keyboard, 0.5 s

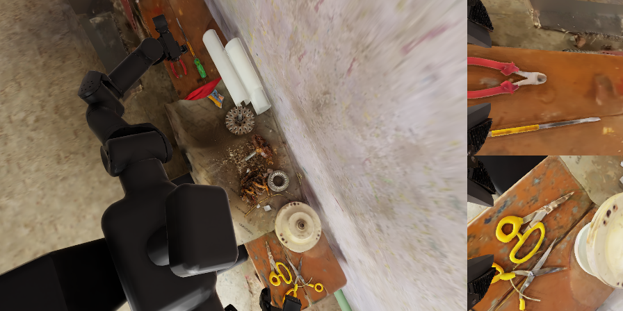R 170 1034 -338, 12 93 34, 95 -1 -32, 62. L -289 1054 691, -19 89 42, 92 1 40, 70. Camera 1130, 0 98 19, 100 0 0

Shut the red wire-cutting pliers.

L> d2 r11 s4 x1
